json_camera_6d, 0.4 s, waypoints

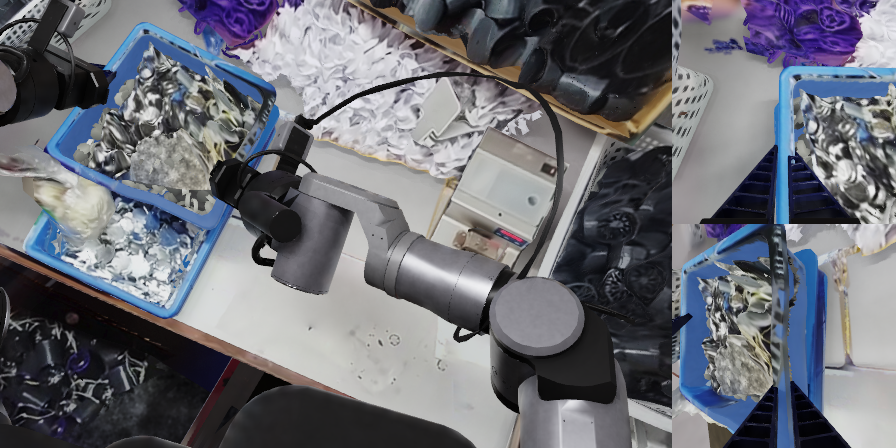R -145 -56 1061, -42 -29 86, 74 45 51, 14. L -329 -223 1109, 38 -33 87, 87 45 -21, 12. Camera 1140, 0 -27 -96
{"right": {"position": [-0.145, -0.056, 1.061], "rotation": [0.530, -0.848, -0.027, 0.739, 0.445, 0.506], "gripper": 0.014}, "left": {"position": [-0.329, -0.223, 1.109], "rotation": [0.318, -0.834, -0.452, 0.869, 0.446, -0.212], "gripper": 0.012}}

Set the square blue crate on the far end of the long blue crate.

{"right": {"position": [-0.145, -0.056, 1.069], "rotation": [0.527, -0.849, -0.036, 0.740, 0.439, 0.509], "gripper": 0.000}, "left": {"position": [-0.327, -0.221, 1.114], "rotation": [0.310, -0.838, -0.450, 0.868, 0.442, -0.225], "gripper": 0.000}}
